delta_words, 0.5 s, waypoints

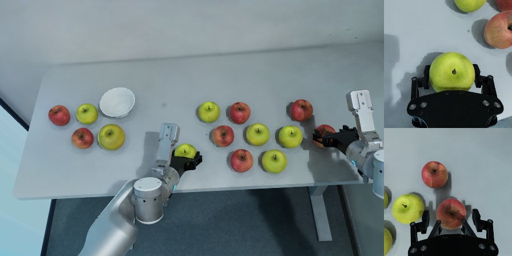R 302 784 441, -9 64 76, 99 0 12, 70. L -89 841 417, 23 64 73, 97 -13 -20, 62. Camera 874, -7 85 51, 100 8 0

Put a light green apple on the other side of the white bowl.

R right 0 open 1 L left 51 up 49 away 50 ccw 11 close 41
